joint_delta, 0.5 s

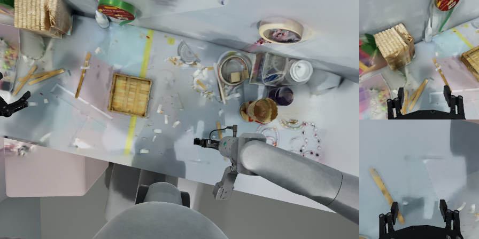R joints 63 53 -102 -124 -36 -21 62, 209 -107 41, -8 17 -98, -13 98 18, 71. L joints 44 20 -57 -119 -13 27 -67, 262 427 178, 75 -30 -59, -39 -92 -3, 71. Camera 300 60 848, -5 -8 -100, 20 -98 6

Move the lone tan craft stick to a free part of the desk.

R658459304487419468467500
